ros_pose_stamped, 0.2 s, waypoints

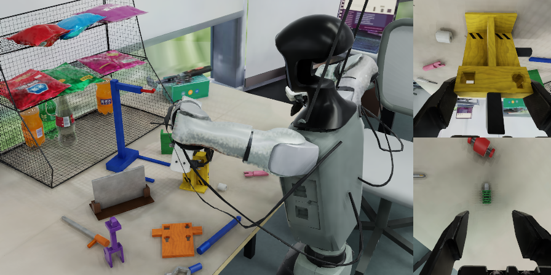R 199 -412 61, 39 16 -91, 71 -68 18, 56. L 316 -9 88, 13 -50 -86, 97 26 -1, 70. Camera -261 819 710, 48 -73 -49, -84 -55 0
right_pose: {position: {x: 0.1989, y: -0.4117, z: 0.0611}, orientation: {x: 0.890, y: 0.400, z: 0.217, w: 0.006}}
right_gripper: {position: 0.0558}
left_pose: {position: {x: 0.3156, y: -0.0095, z: 0.0885}, orientation: {x: 0.587, y: 0.764, z: -0.165, w: 0.209}}
left_gripper: {position: 0.0701}

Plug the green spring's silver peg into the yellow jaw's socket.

right_pose: {position: {x: 0.2049, y: -0.4099, z: 0.0430}, orientation: {x: 0.892, y: 0.400, z: 0.211, w: 0.001}}
right_gripper: {position: 0.0377}
left_pose: {position: {x: 0.3211, y: -0.0097, z: 0.0904}, orientation: {x: 0.580, y: 0.768, z: -0.164, w: 0.218}}
left_gripper: {position: 0.0288}
